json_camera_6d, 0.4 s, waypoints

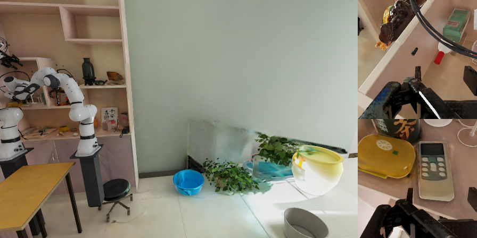R -1541 -167 1701, -35 48 80, 87 -14 46, 77. L -1449 -473 1548, 34 45 83, -88 46 11, 60. Camera 711, 0 -96 -29
{"right": {"position": [-1.541, -0.167, 1.701], "rotation": [-0.340, -0.864, 0.371, 0.874, -0.144, 0.465], "gripper": 0.077}, "left": {"position": [-1.449, -0.473, 1.548], "rotation": [0.329, 0.766, -0.552, -0.880, 0.461, 0.115], "gripper": 0.060}}

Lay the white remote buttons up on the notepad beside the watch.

{"right": {"position": [-1.559, -0.145, 1.743], "rotation": [-0.341, -0.863, 0.372, 0.874, -0.145, 0.464], "gripper": 0.076}, "left": {"position": [-1.449, -0.473, 1.548], "rotation": [0.329, 0.767, -0.552, -0.880, 0.460, 0.115], "gripper": 0.060}}
